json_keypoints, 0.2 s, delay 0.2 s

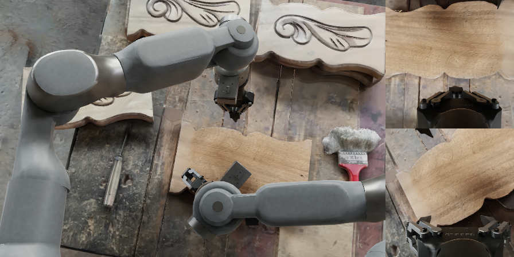R 305 -7 39, 27 8 -96, -48 -85 -21, 100. L 492 -49 42, -19 -15 -97, -3 99 -15, 0. Camera 88 -11 1183, 30 5 -95, 17 -98 0
{"right": {"points": [273.0, -16.8, 154.3, 334.5, 44.3, 51.7, 276.3, -58.1, 26.5]}, "left": {"points": [514.7, -30.8, 158.7, 491.9, -39.0, 40.7, 492.4, -58.7, 43.7]}}

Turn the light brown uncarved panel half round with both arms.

{"right": {"points": [273.3, -18.3, 143.6, 334.9, 42.9, 41.1, 276.1, -59.9, 15.8]}, "left": {"points": [513.3, -30.3, 147.1, 490.4, -38.5, 29.1, 491.0, -58.3, 32.1]}}
